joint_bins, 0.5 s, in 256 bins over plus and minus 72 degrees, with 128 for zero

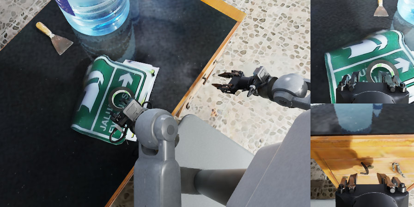R joints 67 -70 -142 107 22 -15 1, 245 -335 324, 66 -1 -75, 0 -100 0, 50. L joints 44 -71 21 -105 -71 38 -72, 470 18 477, 64 -4 -76, -5 -100 0, 46. Camera 243 110 1247, 16 -22 -96, -81 -58 0

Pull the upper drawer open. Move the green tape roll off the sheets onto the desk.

145 128 122 110 127 130 126 132 120 131 140 144 129 113 140 116
